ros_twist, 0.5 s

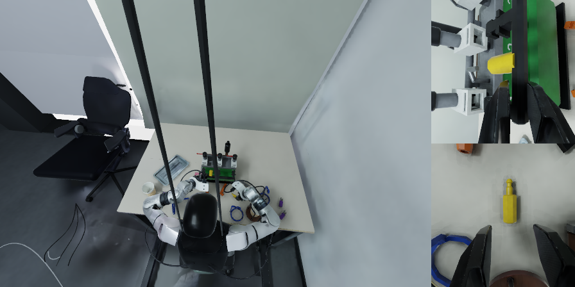R 268 -176 52, 21 26 -94, 76 -64 -1, 37. L 320 30 176, 70 -56 -45, -54 -1 -84, 14. Camera -124 -46 1026, 63 4 -77, 9 -100 2

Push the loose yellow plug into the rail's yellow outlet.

right_twist: {linear: {x: 0.016, y: 0.012, z: -0.058}, angular: {x: 0.00, y: 0.00, z: 0.06}}
right_gripper: {position: 0.036}
left_twist: {linear: {x: 0.000, y: 0.000, z: 0.000}, angular: {x: 0.00, y: 0.00, z: 0.00}}
left_gripper: {position: 0.000}
